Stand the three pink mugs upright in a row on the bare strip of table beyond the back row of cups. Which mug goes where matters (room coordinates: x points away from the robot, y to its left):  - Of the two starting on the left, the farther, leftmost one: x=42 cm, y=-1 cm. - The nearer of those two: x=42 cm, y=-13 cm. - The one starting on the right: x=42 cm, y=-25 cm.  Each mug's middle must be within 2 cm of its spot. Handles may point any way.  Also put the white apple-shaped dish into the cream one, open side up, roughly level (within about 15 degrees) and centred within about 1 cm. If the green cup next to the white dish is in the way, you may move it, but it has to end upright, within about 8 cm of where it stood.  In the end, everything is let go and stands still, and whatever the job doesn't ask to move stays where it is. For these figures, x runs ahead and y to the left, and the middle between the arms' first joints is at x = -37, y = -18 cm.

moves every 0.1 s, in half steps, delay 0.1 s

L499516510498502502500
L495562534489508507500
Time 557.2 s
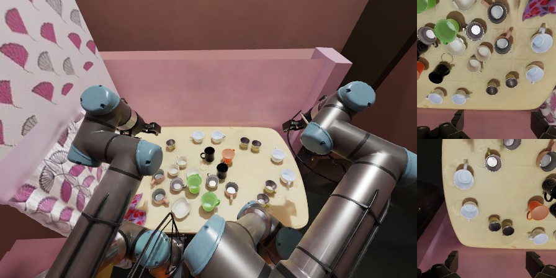C547 R587629383499588548400499498088 L433627379501588548400501500088

L487634565474516513500
L471718587460524518500
L472694576464522516500
L454752572456528516500
L461694546467522511500
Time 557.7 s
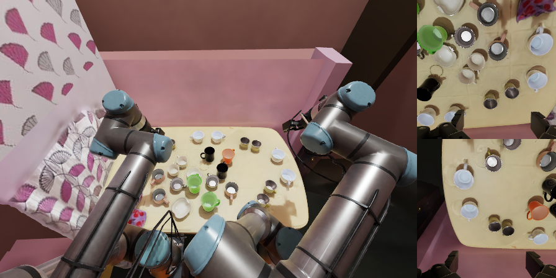C547 R587629383499588548400499498088 L430647388498593536400495508088

L444746532459526510500
L431784509453530505500
L440736500461526504500
L434752477458528500500
L438732459460526496500
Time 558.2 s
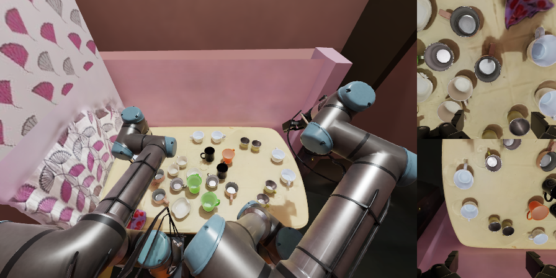C547 R587629383499588548400499498088 L423680393497598518403493522088

L448696456466522496500
L464640462476514496500
L479586474486508497500
L488546485492504497500
L495522491
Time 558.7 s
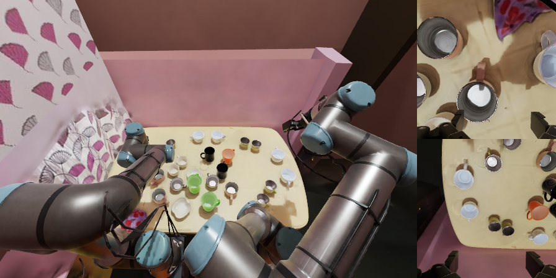C547 R587629383499588548400499498088 L415709388500600501406500533088

L496512496
L498506498
hold
hold
hold
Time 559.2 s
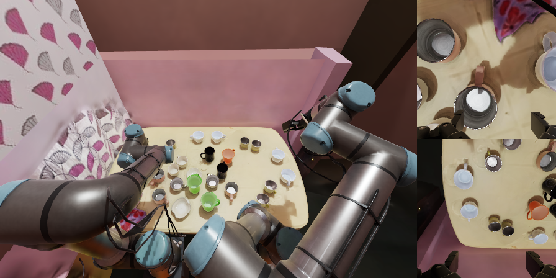C547 R587629383499588548400499498088 L415711387501600500406501534088

hold
hold
L502504502500500502460
L502508502500500502460
L502514502500500502460
L502518502
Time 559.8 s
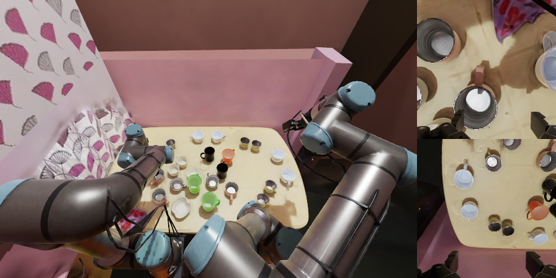C547 R587629383499588548400499498088 L415712387500600500406500534083

L502526500500500500460
L502534500500500500470
L500542500500500500484
L500546500500500500486
L500548500500500500491
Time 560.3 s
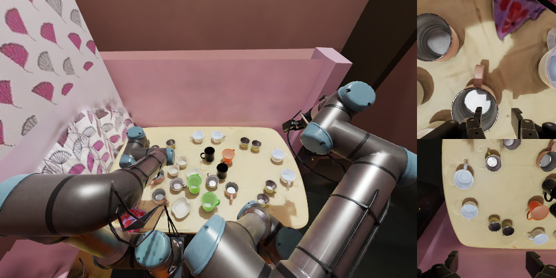C547 R587629383499588548400499498088 L415716387500600500406500534039

L500544500
L500538500
L500532500
L500524500500500500491
L500518500500500500491
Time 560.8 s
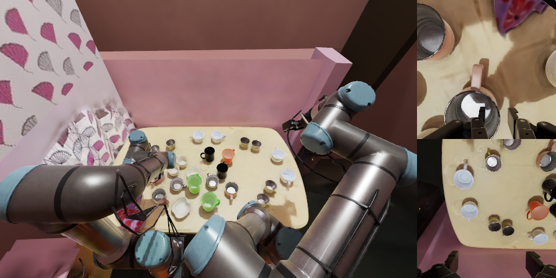C547 R587629383499588548400499498088 L415722388500600500406500534033

L500514500500500500467
L500510500500500500467
L500506500500500500471
L500502500500500500476
L500490500500500500485
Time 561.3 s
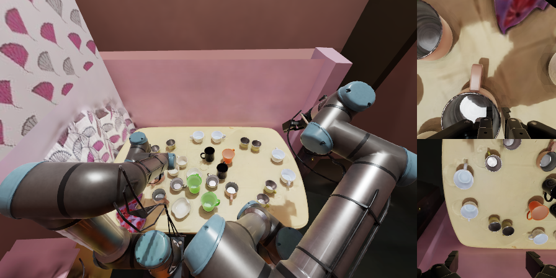C547 R587629383499588548400499498088 L415724388500600500406500534011

L500478498500500500495
L500466498500500500495
L500456502502500500495
L500450502
L500448502
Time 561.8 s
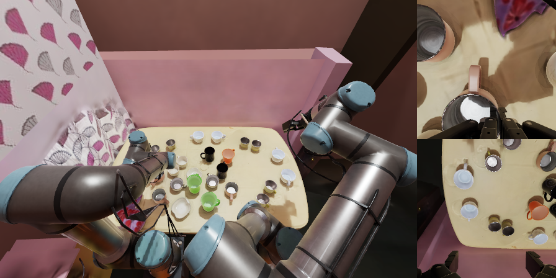C547 R587629383499588548400499498087 L415721387500600499406500534006

L500446502
L500446502
L500450502
L500462502
L500474502
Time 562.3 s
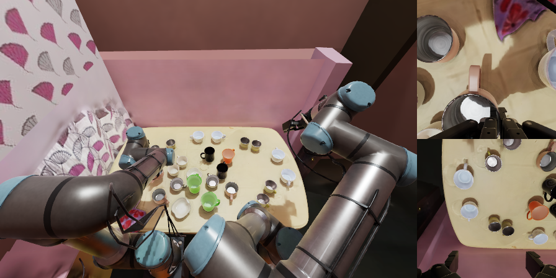C547 R587629383499588548400499498087 L415714387500600500406500534006

L500484504
L500490504
L500494504
hold
hold
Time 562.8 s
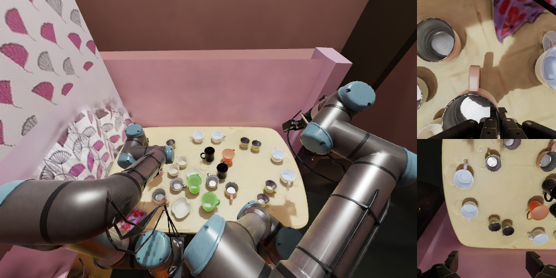C547 R587629383499588548400499498087 L415711387500600500406500534006

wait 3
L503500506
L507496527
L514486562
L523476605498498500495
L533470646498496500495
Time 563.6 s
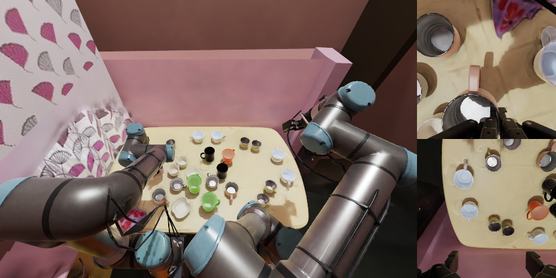C547 R587629383499588548400499498087 L415710391500600500406500534006

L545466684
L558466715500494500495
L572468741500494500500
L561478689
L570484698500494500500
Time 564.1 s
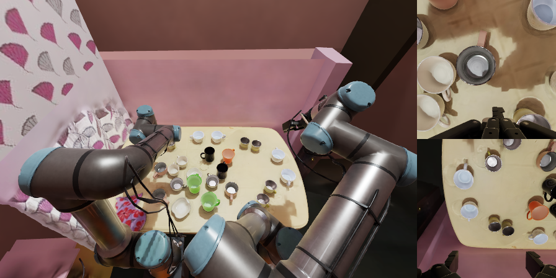C547 R587629383499588548400499498087 L421706415500600500405500532000

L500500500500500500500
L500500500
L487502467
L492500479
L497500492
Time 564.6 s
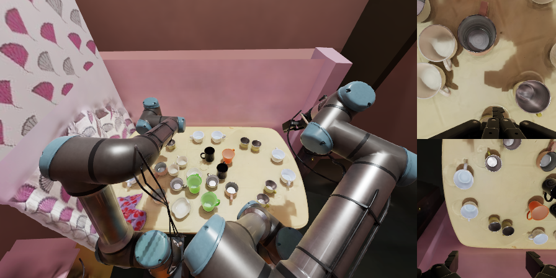C547 R587629383499588548400499498087 L425704428500600500405500531000

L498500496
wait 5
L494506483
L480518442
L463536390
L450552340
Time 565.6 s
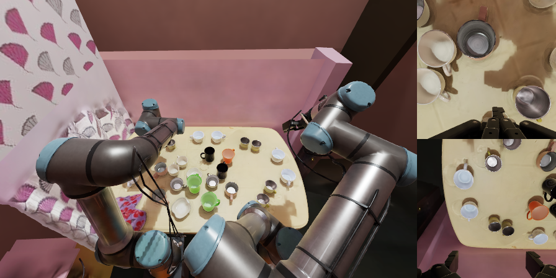C547 R587629383499588548400499498087 L424705425500600500405500531000

L445560317
L453556334
L466542378
L482526424
L490514459
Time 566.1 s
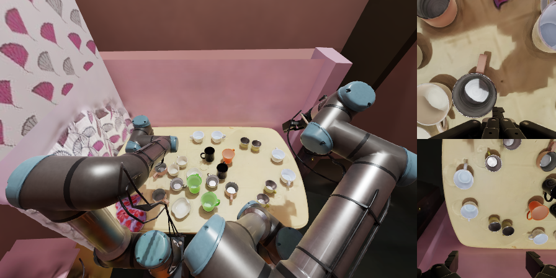C547 R587629383499588548400499498087 L417713402500600500405500531000

L496506481
L499504492
hold
hold
hold
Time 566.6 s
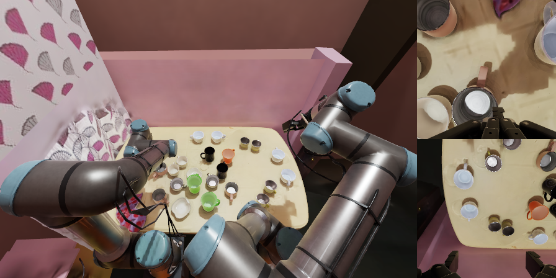C547 R587629383499588548400499498087 L416714398500600500405500531000

hold
hold
L502504500500498500533
L502508500500498500533
L502514500500498500533
L502518498498500500533
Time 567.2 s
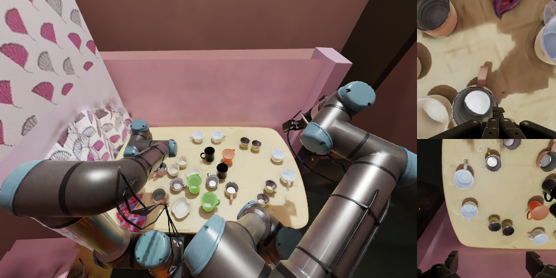C547 R587629383499588548400499498087 L416714398500600501405500531005

L502528498498500500524
L500536498498500500509
L500544500
L500546500
L500544500
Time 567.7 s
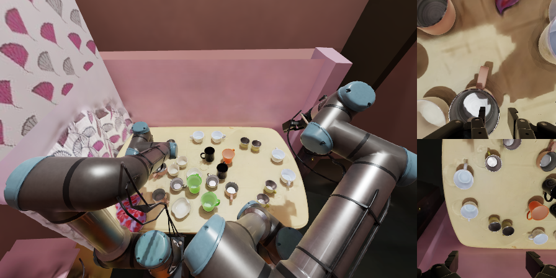C547 R587629383499588548400499498087 L416718398500600500405500531033

L500538500
L500530498500500500491
L500522498500500500491
L500516498500500500467
L500512498500500500467
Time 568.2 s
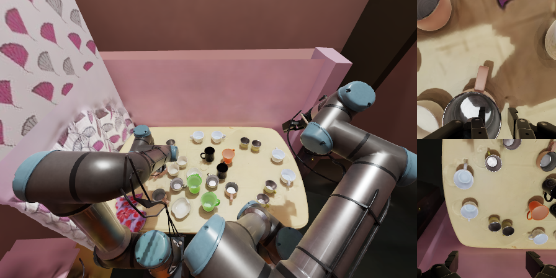C547 R587629383499588548400499498087 L417723398500600500405500531033

L500506500500500500472
L500504500500500500476
L500490500500500500485
L500480498500500500494
L500468498498500500494
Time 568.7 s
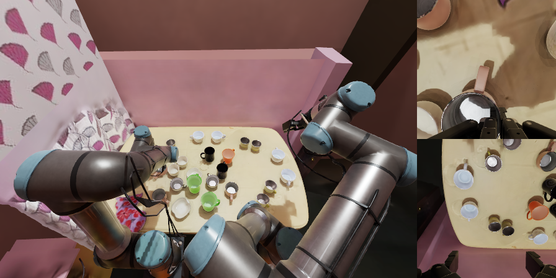C547 R587629383499588548400499498087 L417724398500600500405500531006

L500456500500500500495
L500452502
L500450502
L500458502
L500458502
